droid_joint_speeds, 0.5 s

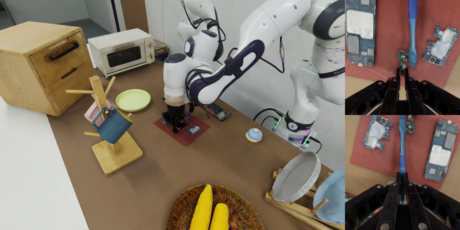R joints 18 10 30 -129 -25 150 43, 402 59 43, 29 10 -95, 45 -89 4, 9. L joints -16 20 -18 -114 7 132 124, 531 101 15, 0 0 -100, -39 92 0, 10. Camera 898 574 638, -44 -60 -67, -80 59 0

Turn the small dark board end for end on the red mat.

[0.04, -0.01, -0.05, -0.01, 0.00, 0.01, 0.87, 1.00, 0.00, 0.00, 0.00, 0.00, 0.00, 0.00, 0.00, 1.00]
